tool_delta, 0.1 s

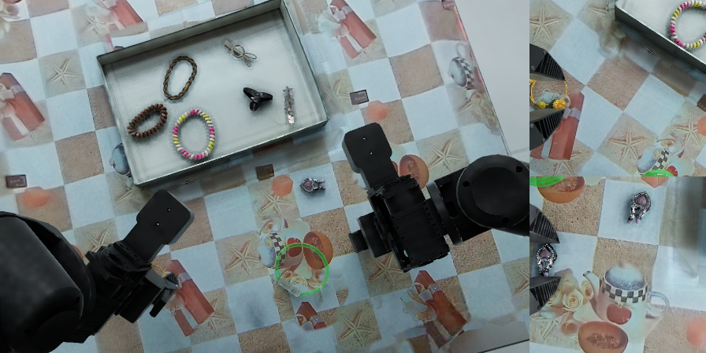R 159 1006 139, -3 100 7, 92 0 39, 35. L -147 970 80, 15 97 17, 76 0 -65, 30. Camera 1018, 0 98 21, 100 0 0

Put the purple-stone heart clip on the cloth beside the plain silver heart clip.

R500500500500500500491 L487512505501498498501
